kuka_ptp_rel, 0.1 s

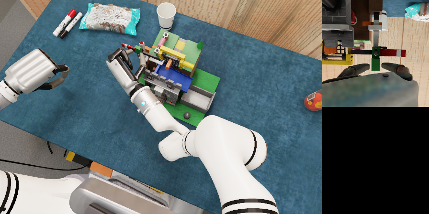R joints 93 -118 -7 -60 -51 69 -105, 427 159 197, 98 -6 -20, 5 100 -3, 23, tips -4 74 124, -2 122 131, -9 86 77, -27 86 72, -46 90 69. L joints -16 -65 18 -94 99 96 19, 270 325 183, 34 -26 -90, 84 -34 42, 0, tips -2 84 129, 0 110 136, 10 86 85, 28 87 81, 46 93 78. Camera 132 -46 767, 28 11 -95, 39 -92 0

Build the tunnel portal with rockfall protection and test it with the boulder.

R: PTP_REL {A1 0.06, A2 0.43, A3 0.31, A4 -2.59, A5 0.56, A6 1.14, A7 -1.87}
R: GRIP(30.3)
L: PTP_REL {A1 -0.96, A2 -3.34, A3 -1.92, A4 4.34, A5 -2.14, A6 0.03, A7 -6.80}
